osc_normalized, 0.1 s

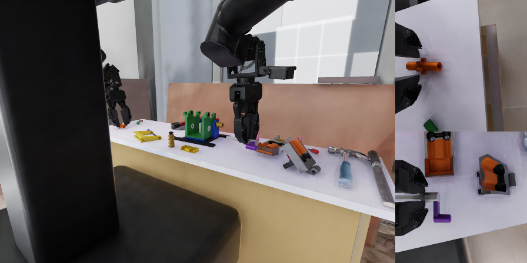R 196 -250 62, 7 -8 -99, -97 23 -8, 13. L 218 392 23, -2 -27 -96, 100 -9 0, 30. Camera -368 -459 231, 80 55 -25, 57 -82 0

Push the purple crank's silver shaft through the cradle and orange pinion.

[0.000, 0.000, 0.000, 0.000, 0.000, 0.000, 1.00, -0.005, -0.004, -0.004, 0.000, 0.000, 0.000, 1.00]
